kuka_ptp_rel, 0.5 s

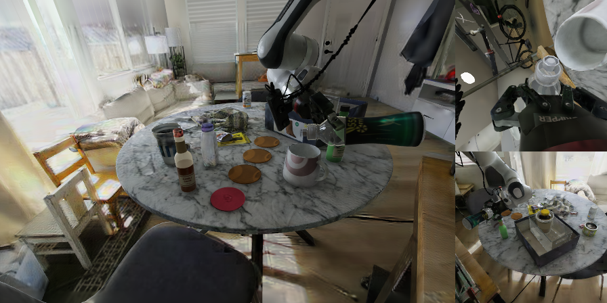R joints -2 32 -6 -111 27 75 130, 348 76 144, -79 52 -33, -2 -55 -84, 70. Camera 259 574 352, 59 -65 -47, -76 -65 -5

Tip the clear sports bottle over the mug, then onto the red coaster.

PTP_REL {A1 0.09, A2 -0.11, A3 -0.18, A4 -0.14, A5 0.24, A6 0.05, A7 -0.04}
GRIP(29.6)
